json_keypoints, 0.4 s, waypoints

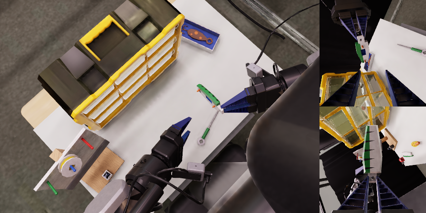R 157 -150 239, 50 84 -20, -49 9 -86, 18. L 191 -44 230, 5 -89 -46, -41 40 -82, 54. Camera 178 82 1016, 14 -14 -98, -71 -71 0
{"right": {"points": [97.1, -251.4, 262.4, 166.8, -152.2, 255.2, 148.1, -148.7, 222.5]}, "left": {"points": [185.0, 62.9, 284.8, 175.6, -29.1, 199.9, 205.9, -58.4, 260.5]}}

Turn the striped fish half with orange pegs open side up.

{"right": {"points": [89.5, -250.1, 254.9, 156.9, -151.4, 240.9, 146.0, -148.3, 224.5]}, "left": {"points": [186.3, 16.9, 240.9, 168.1, -94.7, 186.4, 208.8, -106.5, 247.2]}}
